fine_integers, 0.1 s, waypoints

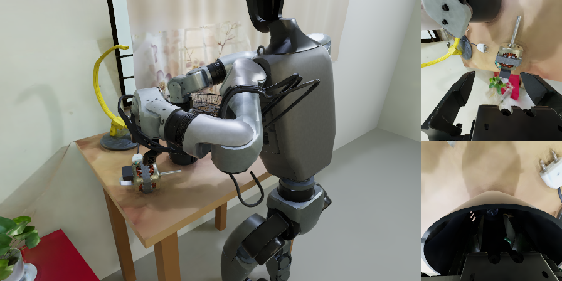R 222 146 58, -4 4 -100, 91 41 -2, 34. L 138 303 139, 56 -12 -82, -79 22 -57, 80. Camera -402 533 461, 69 -55 -47, -62 -78 0
22216,14621,5777,-16736,-25934,-231,3371,13842,30323,13869,-16346,21194,-6470,8049

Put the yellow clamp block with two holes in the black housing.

22766,14229,5851,-16893,-25993,-228,3402,13875,30305,13887,-16203,21249,-6525,8180
